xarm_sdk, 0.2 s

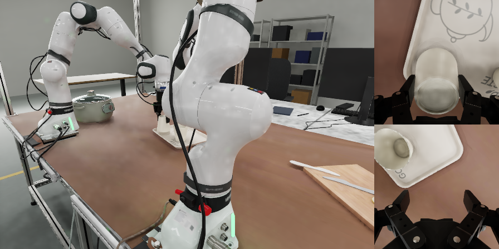R 405 -141 159, -1 -1 -100, 72 -69 0, 88. L 391 114 79, -2 0 -100, 11 -99 0, 61. Camera -379 -819 469, 68 66 -33, 70 -72 0
right.set_servo_cartesian([405.1, -140.7, 158.5, -180.0, 0.4, 46.3])
right.set_gripper_position(848)
left.set_servo_cartesian([390.7, 113.6, 79.5, 179.9, 0.9, 6.2])
left.set_gripper_position(591)

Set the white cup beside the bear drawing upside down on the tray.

right.set_servo_cartesian([405.1, -140.7, 158.5, -179.9, 0.5, 46.3])
right.set_gripper_position(850)
left.set_servo_cartesian([400.4, 104.4, 67.7, 179.9, 0.3, 6.1])
left.set_gripper_position(203)
